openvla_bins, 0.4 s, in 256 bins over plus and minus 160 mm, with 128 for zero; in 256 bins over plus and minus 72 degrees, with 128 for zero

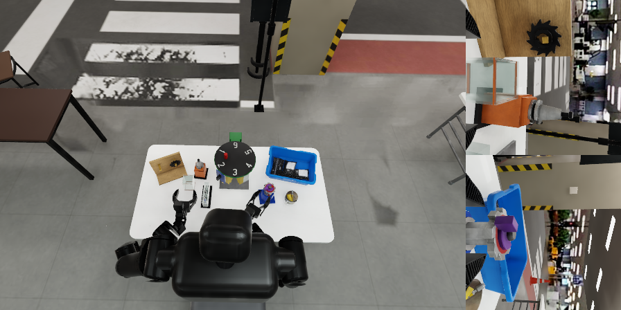R 184 231 1428, 58 -69 43, 82 50 -29, 53. L -279 207 1474, 4 -76 65, 100 4 -2, 89. Camera 1473, 1 -51 -86

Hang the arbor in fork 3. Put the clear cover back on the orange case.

133 129 136 129 131 135 147 128 128 128 128 128 128 238
